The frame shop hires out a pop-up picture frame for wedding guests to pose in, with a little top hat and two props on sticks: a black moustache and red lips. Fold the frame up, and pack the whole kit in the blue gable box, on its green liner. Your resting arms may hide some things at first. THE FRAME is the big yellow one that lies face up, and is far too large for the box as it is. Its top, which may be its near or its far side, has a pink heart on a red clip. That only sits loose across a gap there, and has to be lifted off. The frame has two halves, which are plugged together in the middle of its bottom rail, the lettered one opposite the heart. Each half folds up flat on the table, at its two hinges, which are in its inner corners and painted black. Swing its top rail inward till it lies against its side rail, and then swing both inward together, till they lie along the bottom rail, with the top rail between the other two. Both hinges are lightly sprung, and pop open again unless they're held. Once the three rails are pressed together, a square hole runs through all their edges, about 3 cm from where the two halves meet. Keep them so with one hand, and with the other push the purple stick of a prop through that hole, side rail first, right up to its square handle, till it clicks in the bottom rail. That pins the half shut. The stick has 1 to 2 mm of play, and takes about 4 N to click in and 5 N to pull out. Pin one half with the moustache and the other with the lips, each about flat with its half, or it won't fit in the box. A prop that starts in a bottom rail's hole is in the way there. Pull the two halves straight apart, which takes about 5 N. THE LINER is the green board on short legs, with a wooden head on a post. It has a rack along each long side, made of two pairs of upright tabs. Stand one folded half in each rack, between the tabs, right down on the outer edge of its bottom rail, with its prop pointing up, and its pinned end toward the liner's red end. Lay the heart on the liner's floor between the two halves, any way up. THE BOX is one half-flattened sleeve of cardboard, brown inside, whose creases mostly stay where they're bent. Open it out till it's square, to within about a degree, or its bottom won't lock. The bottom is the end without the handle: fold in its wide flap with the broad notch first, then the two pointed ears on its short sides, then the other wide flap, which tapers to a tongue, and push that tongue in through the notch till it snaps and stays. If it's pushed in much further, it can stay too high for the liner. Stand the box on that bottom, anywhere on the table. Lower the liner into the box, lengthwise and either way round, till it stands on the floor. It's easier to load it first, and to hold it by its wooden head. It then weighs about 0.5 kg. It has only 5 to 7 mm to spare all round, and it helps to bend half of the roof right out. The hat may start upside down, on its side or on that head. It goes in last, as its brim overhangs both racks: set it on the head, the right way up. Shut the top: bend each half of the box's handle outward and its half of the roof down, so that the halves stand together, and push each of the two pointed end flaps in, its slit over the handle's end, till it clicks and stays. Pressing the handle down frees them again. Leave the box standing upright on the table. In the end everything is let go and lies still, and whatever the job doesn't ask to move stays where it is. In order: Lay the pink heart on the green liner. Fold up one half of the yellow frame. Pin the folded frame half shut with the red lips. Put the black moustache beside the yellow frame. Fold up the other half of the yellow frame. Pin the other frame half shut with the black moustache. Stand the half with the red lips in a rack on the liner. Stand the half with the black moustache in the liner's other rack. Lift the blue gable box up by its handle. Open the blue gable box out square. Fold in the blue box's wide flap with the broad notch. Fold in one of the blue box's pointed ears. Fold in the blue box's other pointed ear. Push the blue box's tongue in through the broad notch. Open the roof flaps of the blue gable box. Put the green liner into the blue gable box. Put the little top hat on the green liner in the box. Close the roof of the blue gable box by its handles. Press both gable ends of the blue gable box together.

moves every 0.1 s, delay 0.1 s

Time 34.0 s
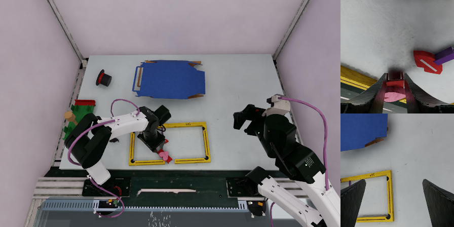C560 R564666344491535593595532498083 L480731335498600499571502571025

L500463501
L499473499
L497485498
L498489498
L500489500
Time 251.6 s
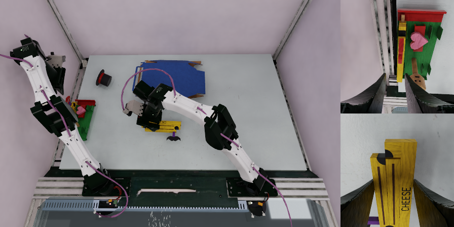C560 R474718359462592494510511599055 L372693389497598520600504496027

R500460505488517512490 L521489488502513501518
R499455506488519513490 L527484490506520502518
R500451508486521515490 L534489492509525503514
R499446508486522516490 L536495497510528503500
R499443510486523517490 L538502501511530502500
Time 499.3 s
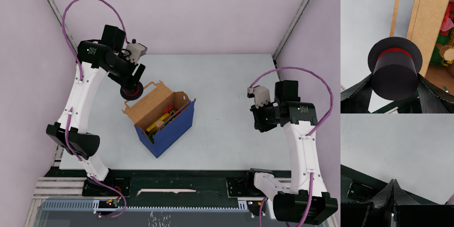C560 R578686342479588542591501542000 L461663375528588539579502438062

L522507480500503499500
L526514475499504499500
L522507482501503498500
L524505483502503498500
L524504483502503498500
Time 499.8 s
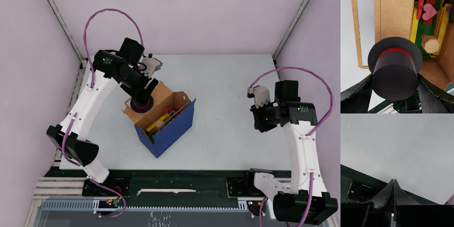C560 R578686342479588542591501542000 L471669366530590531572500431062

L527507479501504498500
L523505481501503498500
L520501484501500498500
L515498487501497498500
L513498488502495498500
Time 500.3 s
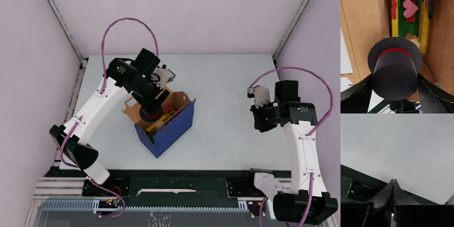C560 R578686342479588542591501542000 L479673358530592526567499426062

L511499489501495498500
L510499490501495498500
L508497493502495497500
L506497495502495498500
L505498495502496498500
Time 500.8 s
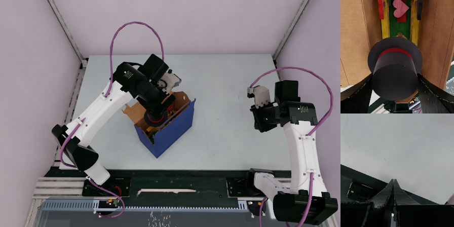C560 R578686342479588542591501542000 L484675353529592525567499426062

L505497495502496498500
L506497494501496498500
L504497496502496498500
L502497499502496498500
L500496501502496498500
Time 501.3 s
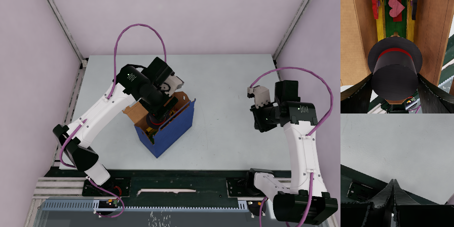C560 R578686342479588542591501542000 L486675351529592525568499427062

L500496502502496498500
L500496501502497498500
L500496501502497498500
L500496501502497498500
L500496501502497498500
L500496501502497498500
L500496501502497497500
L500496501502498498500
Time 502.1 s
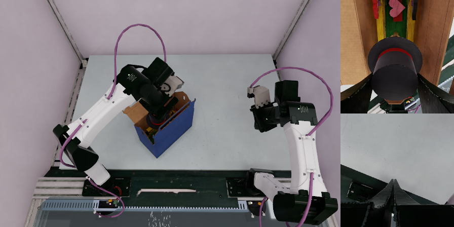C560 R578686342479588542591501542000 L486675352528592526569499428062

L500497501502498498500
L500497501
L500497501
L500497500
L500497500
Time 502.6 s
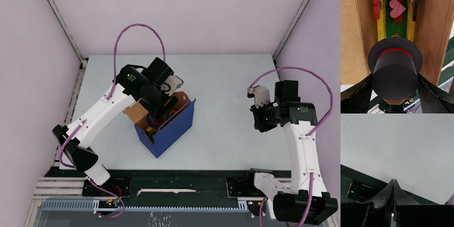C560 R578686342479588542591501542000 L486675352528592527570499428062

L500506501
L501515502
L501523502
L503524504
L505523506503499497500
L506522507503499496500
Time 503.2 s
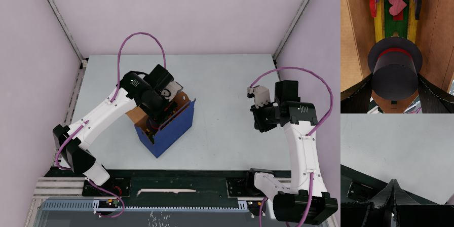C560 R578686342479588542591501542000 L485684351526593524570499428062

L506521507504500496500
L506522507504500496500
L506520506504500496500
L504520505502500497500
L504515505502500497500
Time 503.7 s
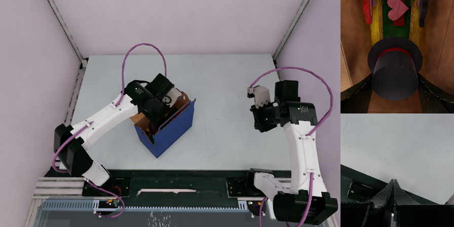C560 R578686342479588542591501542000 L486695351527593525570499428062

L504507504503500497500
L505505503503500497500
L504504503503500497500
L502505503502500497500
L501505502502500497500
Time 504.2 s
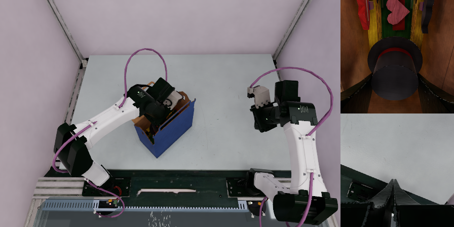C560 R578686342479588542591501542000 L486699352528592526570499428062

L501504502502500497500
L502504501502500498500
L503502502
L503501502
L501501502
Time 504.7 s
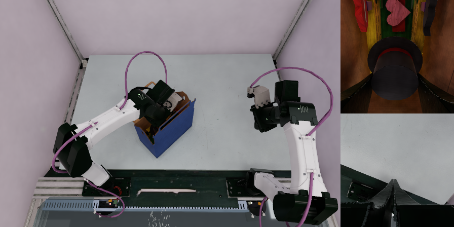C560 R578686342479588542591501542000 L486701352528592527570499428062

hold
hold
hold
hold
hold
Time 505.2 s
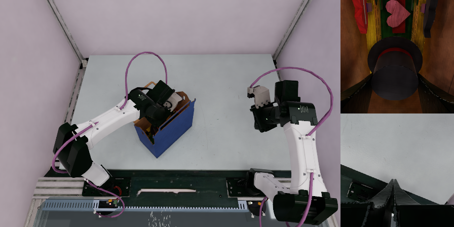C560 R578686342479588542591501542000 L486702352529592527570499428062

hold
hold
hold
hold
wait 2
R484499500504498503500 L500500500500500500514
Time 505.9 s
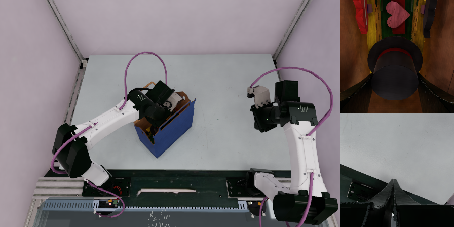C560 R578686342479588542591501542000 L487701352530591528570499428062

R469498500508496506500 L500500500500500500508
R463497500510495507500 L500500500500500500506
R457497500512495509500
R456496504513496510500
R464498506511498509500
